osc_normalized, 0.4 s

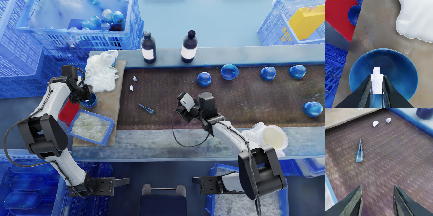R 364 -117 135, 48 66 -58, 81 -59 0, 41. L 443 382 99, 19 10 -98, 37 -93 -2, 16. Camera 48 -44 918, 37 1 -93, -1 -100 -2

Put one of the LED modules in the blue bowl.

[0.000, 0.000, 0.000, 0.000, 0.000, 0.000, 0.14, -0.047, -0.007, -0.136, 0.004, 0.051, -0.006, 1.00]
